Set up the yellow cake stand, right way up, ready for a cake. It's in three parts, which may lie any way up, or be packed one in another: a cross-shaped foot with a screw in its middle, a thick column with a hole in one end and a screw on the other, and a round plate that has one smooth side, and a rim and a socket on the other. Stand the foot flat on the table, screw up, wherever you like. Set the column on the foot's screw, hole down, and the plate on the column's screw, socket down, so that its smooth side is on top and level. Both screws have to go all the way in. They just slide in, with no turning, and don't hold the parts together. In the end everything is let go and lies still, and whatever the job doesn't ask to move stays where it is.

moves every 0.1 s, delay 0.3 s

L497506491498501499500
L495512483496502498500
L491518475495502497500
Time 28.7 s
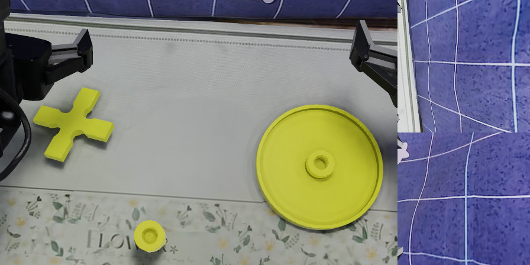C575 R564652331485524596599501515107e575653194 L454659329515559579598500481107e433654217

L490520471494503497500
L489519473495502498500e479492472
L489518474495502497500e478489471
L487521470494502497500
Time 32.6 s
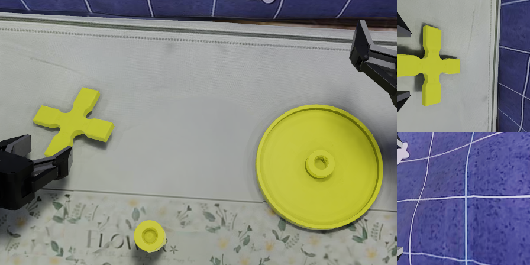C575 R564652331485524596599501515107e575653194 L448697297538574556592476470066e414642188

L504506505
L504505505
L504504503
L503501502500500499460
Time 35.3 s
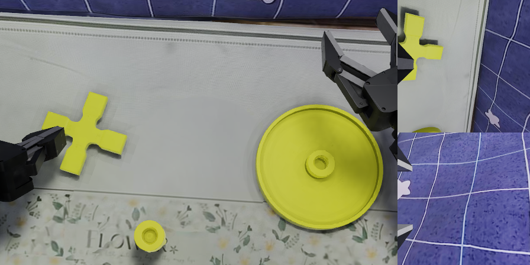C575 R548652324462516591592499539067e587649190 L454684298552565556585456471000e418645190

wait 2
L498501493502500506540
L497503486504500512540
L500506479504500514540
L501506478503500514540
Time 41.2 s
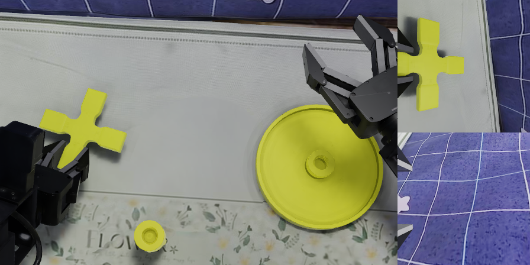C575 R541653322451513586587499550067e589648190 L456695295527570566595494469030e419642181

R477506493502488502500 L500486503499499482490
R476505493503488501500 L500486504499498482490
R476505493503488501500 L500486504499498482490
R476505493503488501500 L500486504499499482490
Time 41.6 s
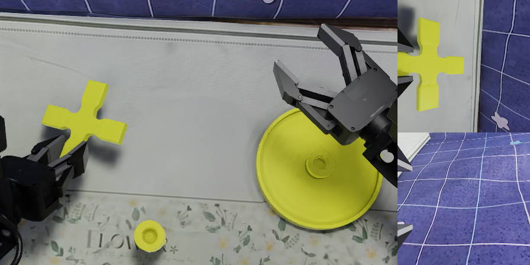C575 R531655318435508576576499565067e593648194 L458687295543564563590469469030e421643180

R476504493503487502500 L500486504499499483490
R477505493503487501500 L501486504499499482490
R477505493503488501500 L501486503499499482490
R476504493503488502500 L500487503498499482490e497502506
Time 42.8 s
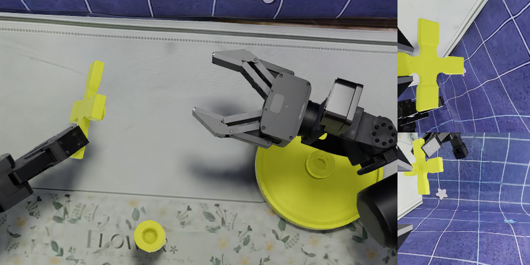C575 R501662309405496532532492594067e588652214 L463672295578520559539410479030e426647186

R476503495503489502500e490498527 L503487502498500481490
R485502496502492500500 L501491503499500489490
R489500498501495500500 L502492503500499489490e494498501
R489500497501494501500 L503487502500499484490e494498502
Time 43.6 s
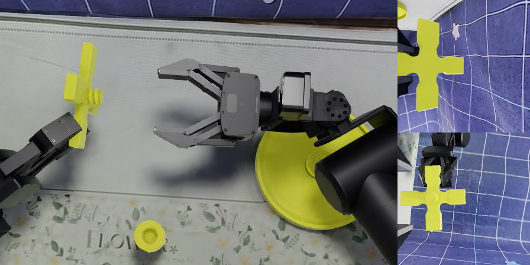C575 R487665304400492506507487599067e581652228 L465662296578486561493401485030e426648189

L502490502500500489490e495498501
L503491502500499488490e494498501
L502496500499500494490
L502497499499501493490
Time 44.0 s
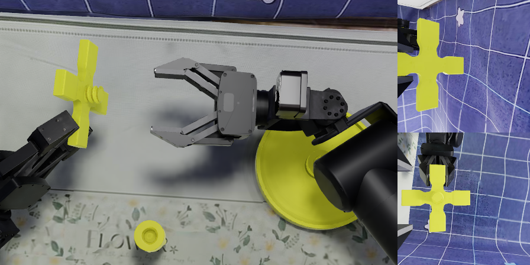C575 R487664304400492505506487599067e582651230 L465659296575474561476404488030e427649190

Re507497506 L501493500499500490490
Re507496506 L502491501499500489490
L502494501500500494490e494498501
L501497502e492497501
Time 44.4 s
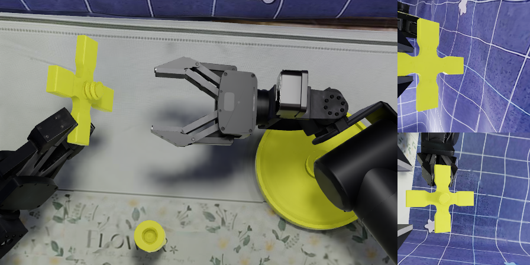C575 R487664304401492506507487599067e582651230 L466657296570466562464407490030e426649190

hold
L501498500
L500498500
L500498500
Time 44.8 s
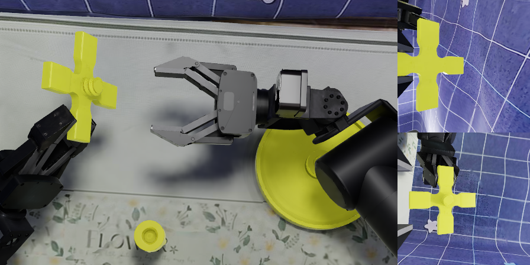C575 R487664304400492505506486599067e583650232 L466656296567461563457410491030e426649190

L500498500
hold
hold
hold
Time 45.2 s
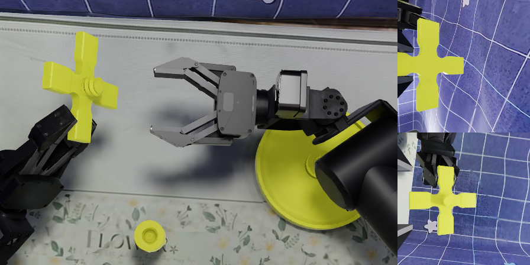C575 R487664304400492505506487599067e583650232 L467655296568461563457410491030e426649190

hold
R491499501
R482497502
R485496501
R487497500
R486499501499499499500
R484498500e497497510
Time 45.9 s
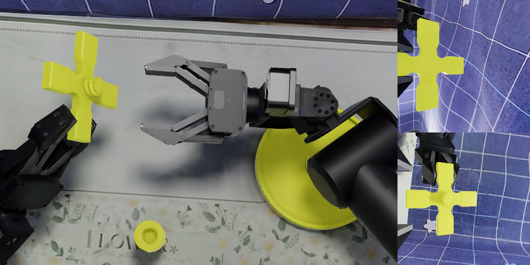C575 R483664305400492505507487599067e582650233 L467655296568461562457410490030e426649190

R487497501e499497510
R493499499
R495500500
R493500500
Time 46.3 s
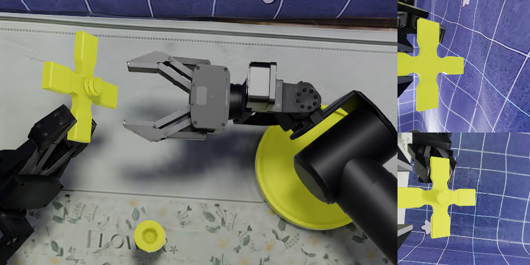C575 R478663306400492505506488599067e579650235 L467655296568461562457410490030e426649190

R491499500
R490499499
R492499499e501497508
R495499499500500500460e503497507
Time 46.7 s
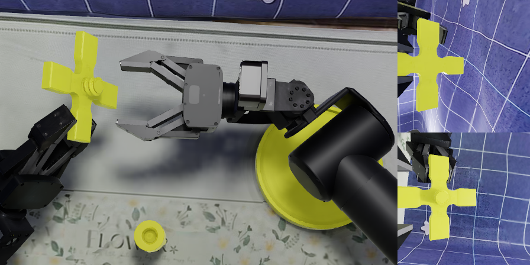C575 R476663306400493505506487599067e579650237 L467655296568461562457410490030e426649190

R499500499500500499460
R500500500500500500460
R500500499500499500464
R499500500500500500472
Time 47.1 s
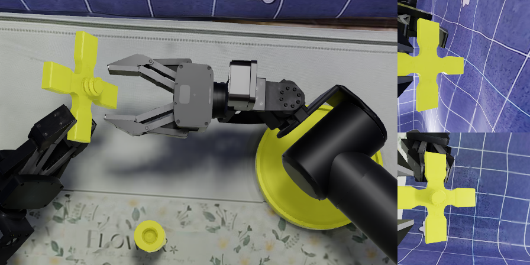C575 R473662306400493505506487599046e579649239 L467655296568461562457410490030e426649190

R499500500500500500472
R499500500500500500472
hold
hold
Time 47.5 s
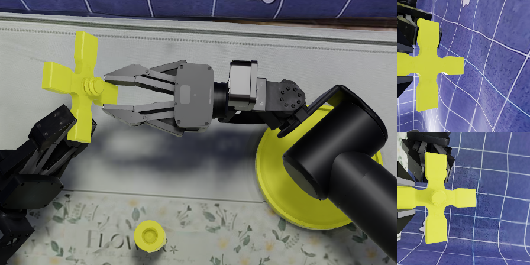C575 R473662306400493505506487599030e579649239 L467655296568461562457410490030e426649190

hold
hold
L500500500500500500530
L500500500500500500530
L500500500500500500525
L500500500500500500508
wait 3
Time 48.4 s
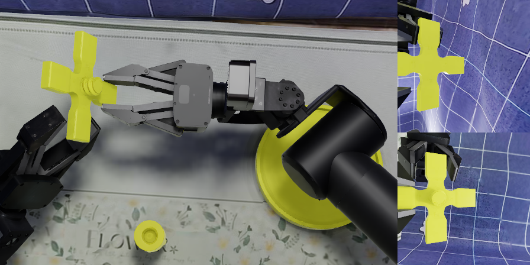C575 R473663306400493505506487599030e579649239 L467655296568461562457410490058e426649190

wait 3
L494504494
L488507489
R506508499499500492490 L481514483
R511516498498500485490 L478516479
R515518497499500482490 L481515482
R514517496499500481490 L486512486
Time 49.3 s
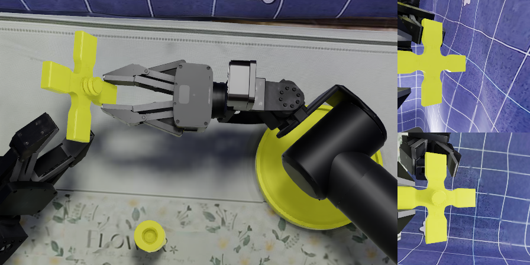C575 R473663306400495505506488599030e580649239 L464656293568460562456411489058e424648189

R514517497499500481490 L492507493
R514517497499499481490 L497504497
R514517497499499481490 L499502499
R514516498499500481490 L499502499
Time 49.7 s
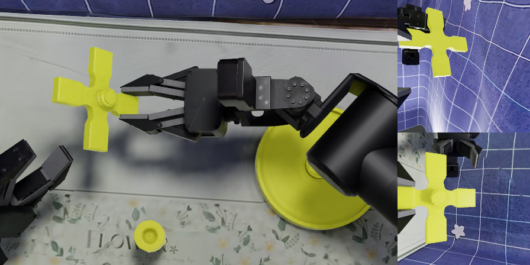C575 R479672305402521505503491600030e590645239 L457660288568460562456411490059e421645186

R514517498499500481490 L499502499
R514517497499500481490
R514517497499500481490
R514516497499499481490
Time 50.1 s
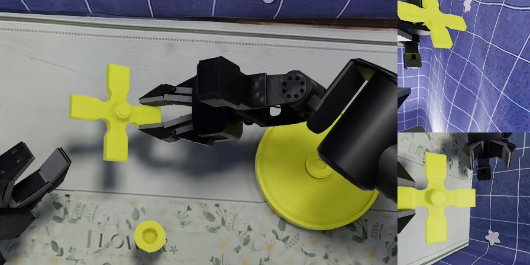C575 R485680303412548504501494600030e595641243 L457661287568460562457410490059e421645186

R514516497499499481490
R513516498499499481490
R511520497499499483490
R510521498499500485490
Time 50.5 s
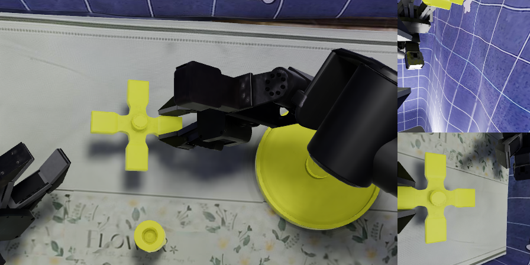C575 R492688302430571502500497600030e596638249 L457661287568461562457410490059e421645186

R507517498499500490490
R501513499500499496490
R501514500
R501514499
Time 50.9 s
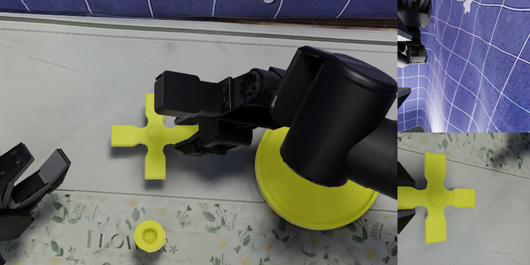C575 R497697301448585500500500600030e592636255 L457661287568461562457410490059e421645186

R500512499
R499510499
R499506499
R500506499
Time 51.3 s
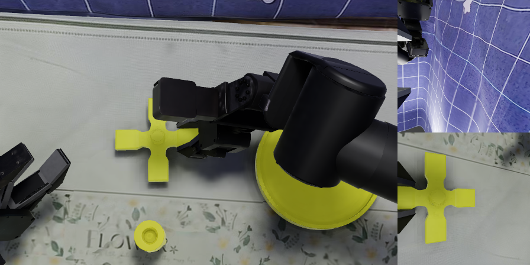C575 R497702301450586500499500600030e591636255 L456661287568461562457410490059e421645186

R500507499
R500508499
R499508499
R499505500
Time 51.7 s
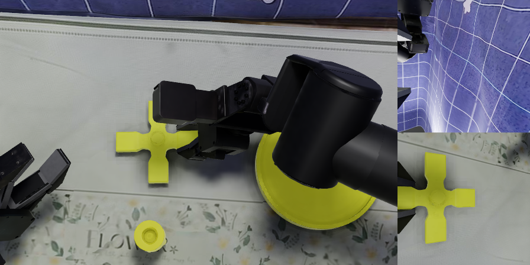C575 R497704301450586500499500600030e590637254 L456661287568461562457410490059e421645186

R500502499
hold
hold
R500500500500500499526
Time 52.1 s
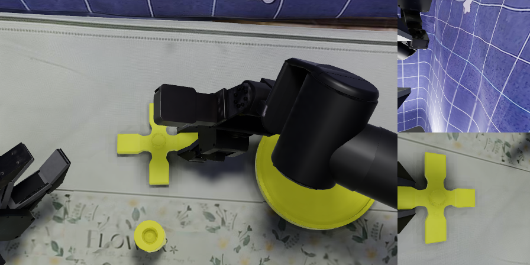C575 R497706301450586500499500600030e590637254 L456661287568461562457410490059e421645186

R500500500500500499526
R499499500500500500522
R499500500500500500507
hold
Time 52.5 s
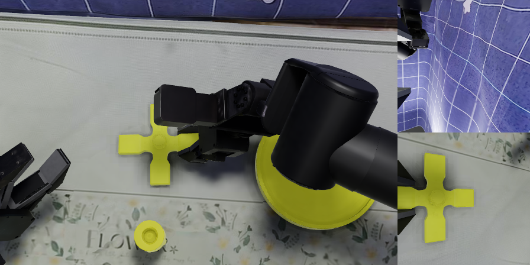C575 R497707301450587500499500600040e589637254 L456661287568461562457410490059e421645186

hold
hold
hold
R506489500
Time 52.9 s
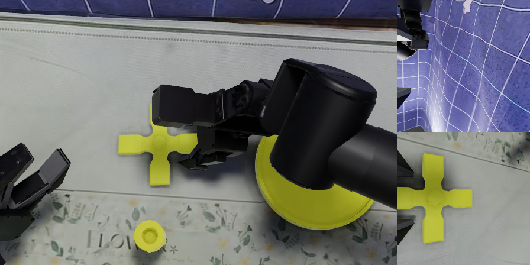C575 R497706301450587500499500600055e590637254 L456661287568461562457410490059e421645186

R511477500
R516461500
R518452497500499501500
R508461485501496501540
R497476475502494501540
R492484466501493501540
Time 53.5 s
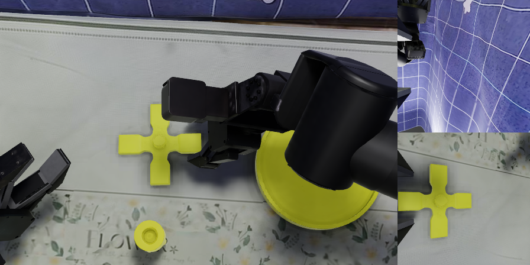C575 R502696299450587499499501600055e594634254 L456661287568461562457410490059e421645186

R492486467501493501522
R491487466500493501511
R491488466500493501500
R495493479501496500500
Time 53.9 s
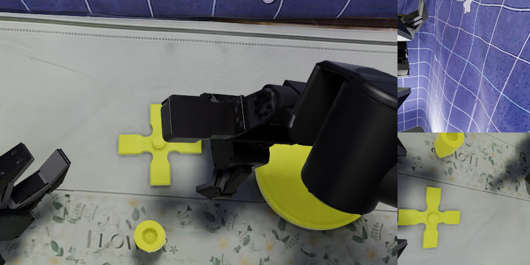C575 R500685290449586496491499600100e599632254 L456661287568461562457410490059e421645186

R495493481501496500500
R493492479501495501500
R492491477500495501500
R495493482500497500500
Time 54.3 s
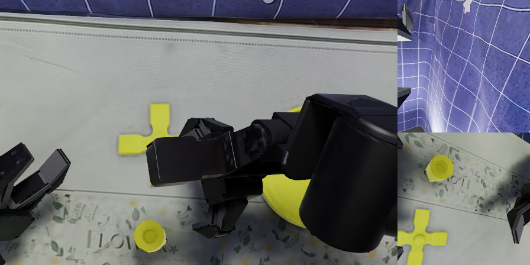C575 R497682279449586493483498599107e599632254 L456661287568461562457410490059e421645186

R495493486501497501500
R496496492
R498497493500498500500
R498497493
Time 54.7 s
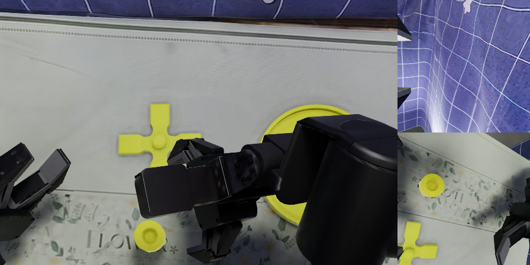C575 R495679271449586491478498598107e597632255 L456661287568461562457410490059e421645186

R497497492500498501500
R497497492
R498497492501498500500
R498497492
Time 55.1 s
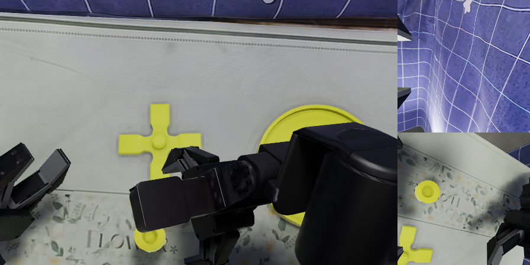C575 R493677268449586490476497597107e597633255 L456661287568461562457410490059e421645186

R498497495
R499499498
hold
hold
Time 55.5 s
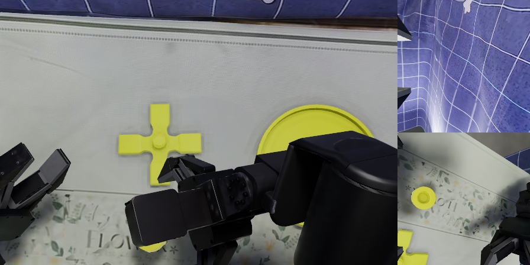C575 R493676266449586489474497597107e596633255 L456661287568461562457410490059e421645186

hold
R496508499499500500471
R493517498499500499471
R491526497498500498478
R490527497498499498494
